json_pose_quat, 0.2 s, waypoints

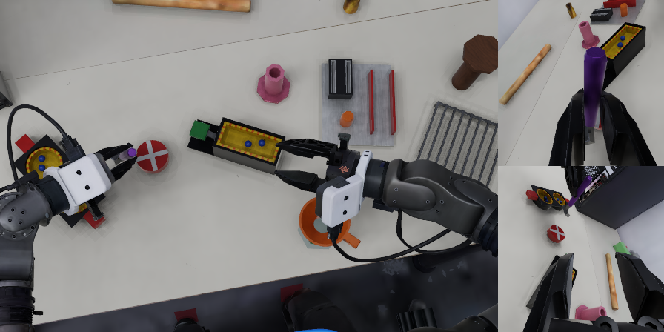R 288 -53 185, 45 86 -24, 68 -15 72, 33. L 349 151 141, 44 -80 -42, -89 -30 -35, 13. Camera 77 36 958, 26 -5 -96, -20 -98 0
{"right": {"position": [0.288, -0.053, 0.185], "rotation": [0.077, -0.448, -0.649, -0.610], "gripper": 0.033}, "left": {"position": [0.349, 0.151, 0.141], "rotation": [0.177, 0.625, -0.565, 0.508], "gripper": 0.013}}

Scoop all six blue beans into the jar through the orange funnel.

{"right": {"gripper": 0.034}, "left": {"position": [0.337, 0.210, 0.133], "rotation": [0.214, 0.673, -0.471, 0.528], "gripper": 0.000}}
